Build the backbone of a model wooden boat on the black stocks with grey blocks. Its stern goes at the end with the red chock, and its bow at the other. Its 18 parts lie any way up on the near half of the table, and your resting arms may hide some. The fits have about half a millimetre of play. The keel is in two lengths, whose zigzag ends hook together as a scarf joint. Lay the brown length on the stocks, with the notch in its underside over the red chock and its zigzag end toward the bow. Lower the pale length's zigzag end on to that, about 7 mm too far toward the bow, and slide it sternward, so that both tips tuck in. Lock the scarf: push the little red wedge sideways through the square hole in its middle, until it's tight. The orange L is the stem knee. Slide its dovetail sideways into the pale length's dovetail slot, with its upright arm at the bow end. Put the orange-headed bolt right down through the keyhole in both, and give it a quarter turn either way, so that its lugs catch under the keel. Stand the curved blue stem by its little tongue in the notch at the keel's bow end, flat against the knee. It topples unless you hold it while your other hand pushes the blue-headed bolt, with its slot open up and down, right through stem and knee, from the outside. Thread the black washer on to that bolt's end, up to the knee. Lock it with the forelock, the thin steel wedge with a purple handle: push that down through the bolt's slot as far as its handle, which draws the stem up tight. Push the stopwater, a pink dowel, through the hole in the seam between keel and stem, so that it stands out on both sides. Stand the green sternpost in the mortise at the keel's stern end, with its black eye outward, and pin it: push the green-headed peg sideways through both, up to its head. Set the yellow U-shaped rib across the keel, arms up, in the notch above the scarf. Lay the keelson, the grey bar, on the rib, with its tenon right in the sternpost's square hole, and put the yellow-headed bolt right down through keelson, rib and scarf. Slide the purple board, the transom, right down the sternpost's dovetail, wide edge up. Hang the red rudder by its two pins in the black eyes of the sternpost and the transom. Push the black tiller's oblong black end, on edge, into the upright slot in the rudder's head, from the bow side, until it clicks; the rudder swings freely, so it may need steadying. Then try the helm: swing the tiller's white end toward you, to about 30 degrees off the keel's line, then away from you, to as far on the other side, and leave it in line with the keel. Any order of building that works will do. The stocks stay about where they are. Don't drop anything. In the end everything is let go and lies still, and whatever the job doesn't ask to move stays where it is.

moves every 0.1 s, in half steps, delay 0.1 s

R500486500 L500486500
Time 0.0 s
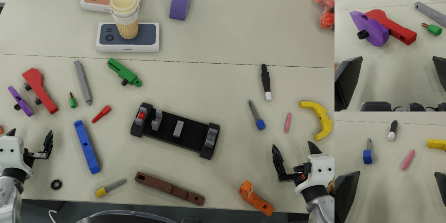C566 R574664304486523596599502514081e553640223 L418662312500530595600509497081e436640224

R500472500 L500472500
R494462501498494498483 L507460495503506504500
R488458504495486497483 L511454488507512509500
R469458506491478493470 L529458476512522512500
R451460509489472491478 L546458469516530516500
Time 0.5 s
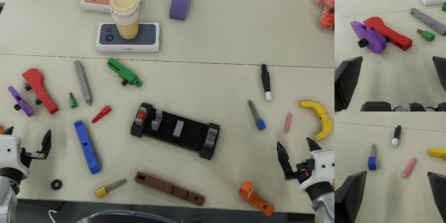C566 R572657305480527594598499521056e556638222 L421656310506528596599513490081e435638221

R428466506487466492479 L559460462521532517500
R418474503485466492489 L567466458521532519500
R434480501489474493494 L556476468514526514500
R433486497489476493500 L554480470514526514500
R428488494489474493500 L558484464514526516500
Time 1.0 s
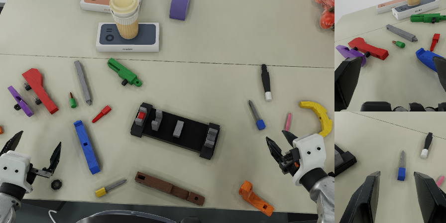C566 R558652305463537585591495542035e561634223 L432650302523518596593525473081e437635214

R431488495491476493500 L554486464512524514500
R428492492491476493500 L556486464512526514500
R423496486489476493500 L558486464512528514500
R421496485489474493500 L559488460512526514500
R421500481489476493500 L559488462512524512500
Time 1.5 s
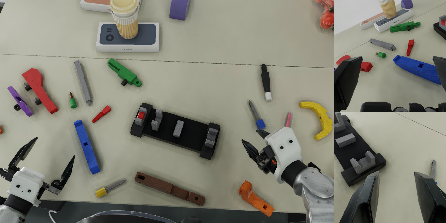C566 R542650303449546573580493560035e563632225 L443647294538513592584538460081e440633209

R418504479489476491500 L559490462512524512500
R416508475489476491500 L559490460512526512500
R418510473489476491500 L553492462510524513500
R419514469487476492500 L550492465510522511500
R419516469487476492500 L546494469507518509500
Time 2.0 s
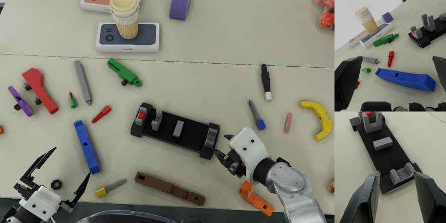C566 R524650298440554559567493574035e564632230 L454645287552510585572549451081e443631206

R419520467487478492500 L539496472507516507500
R420524465487478492500 L533498477505514505500
R420524463487478492500 L529498478505512505500
R422526460487478492500 L522502483501508504500
R422530458487478492500 L516500486500506502500
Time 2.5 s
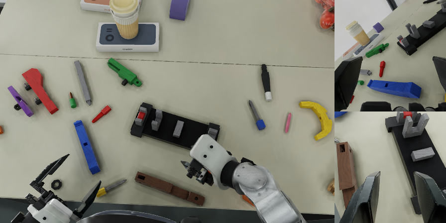C566 R507653292435561545553495585035e561634239 L460644283558508581565555447081e444631205

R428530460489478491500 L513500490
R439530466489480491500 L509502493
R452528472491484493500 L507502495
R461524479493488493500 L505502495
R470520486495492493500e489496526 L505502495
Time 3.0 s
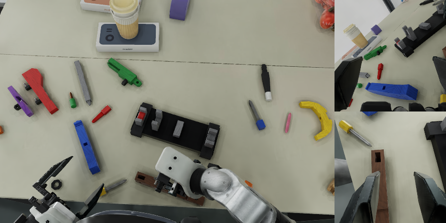C566 R494658284432567530540499592035e555637247 L461644282559508580564555447081e445630204

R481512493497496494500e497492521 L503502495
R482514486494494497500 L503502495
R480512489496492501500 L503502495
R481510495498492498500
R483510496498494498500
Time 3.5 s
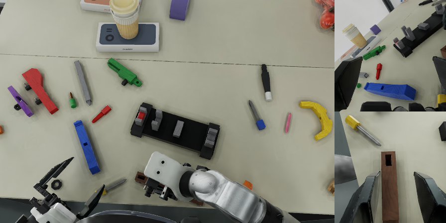C566 R490661283433570526535499593035e554636250 L462644281560509580564555446081e445630204

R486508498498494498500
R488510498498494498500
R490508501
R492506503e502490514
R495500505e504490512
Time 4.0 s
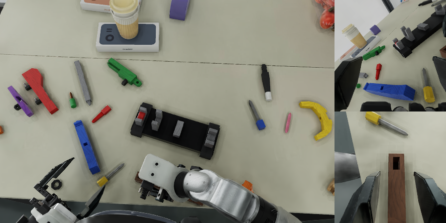C566 R488663282433571523533500595035e553636252 L462644281560509580564555446081e445630204

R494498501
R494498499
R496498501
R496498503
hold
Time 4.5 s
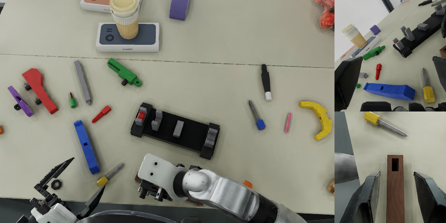C566 R488663282433571523532500595035e554635252 L462644281560509580564555446081e445630204

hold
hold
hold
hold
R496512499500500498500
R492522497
